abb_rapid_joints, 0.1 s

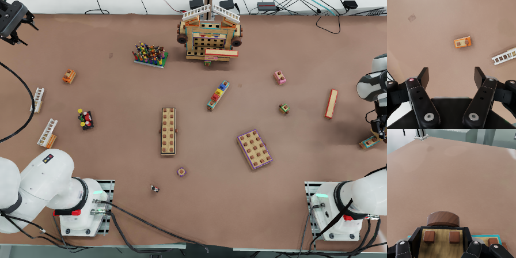R joints 6 23 -27 -134 -30 117 156, 271 -786 67, -68 -37 -63, -44 90 -5, 64. L joints 57 7 -37 -110 -4 122 142, 582 707 308, 14 -8 -99, -85 50 -16, 70. Camera -49 58 1044, 33 1 -95, 1 -100 -1
T_ROB_R: MoveAbsJ [5.6,22.8,-27.2,-134.5,-30.5,117.2,155.8], vmax, fine, tool0;
T_ROB_R: g_MoveTo 63.8;
T_ROB_L: MoveAbsJ [56.9,7.1,-37.4,-110.1,-3.7,121.6,141.8], vmax, fine, tool0;
T_ROB_L: g_MoveTo 69.9;

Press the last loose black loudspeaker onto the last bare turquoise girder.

T_ROB_R: MoveAbsJ [6.7,22.8,-29.1,-135.0,-30.5,118.0,153.7], vmax, fine, tool0;
T_ROB_R: g_MoveTo 23.2;
T_ROB_L: g_MoveTo 70.1;
